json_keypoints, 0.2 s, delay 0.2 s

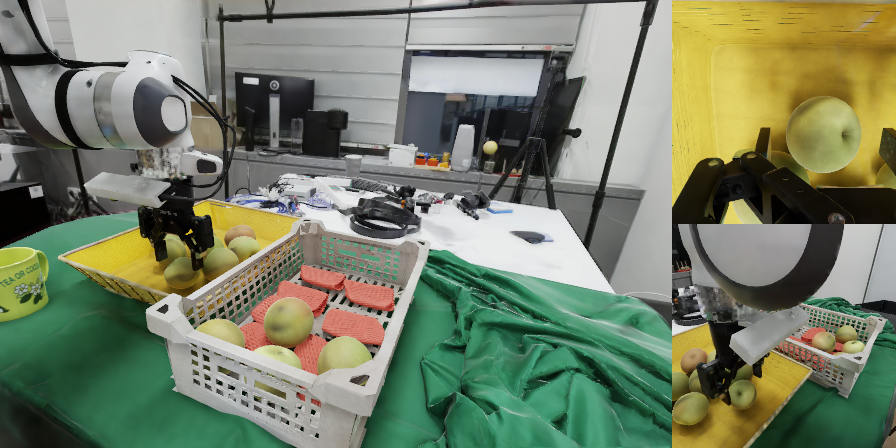R 475 180 66, 0 0 -100, -8 100 0, 81. Camera 93 -297 357, 86 38 -34, 42 -91 5
{"arm": {"points": [475.4, 180.7, 186.4, 478.9, 129.6, 66.6, 470.9, 230.6, 66.1]}}

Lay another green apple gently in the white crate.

{"arm": {"points": [479.0, 181.8, 164.6, 482.5, 131.1, 44.6, 475.1, 232.4, 44.6]}}
